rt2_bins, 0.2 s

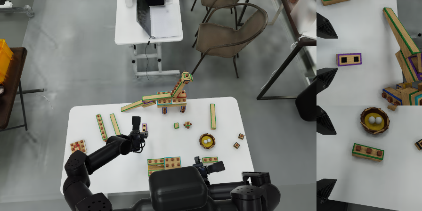R 266 -210 109, 30 -23 -93, -94 -22 -25, 83. L 509 134 93, 50 -7 -86, -12 -99 2, 57. Camera 7 38 1464, 45 -2 -89, -7 -100 -1

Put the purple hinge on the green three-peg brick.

0 123 134 132 138 128 133 48 138 119 122 132 128 135 113
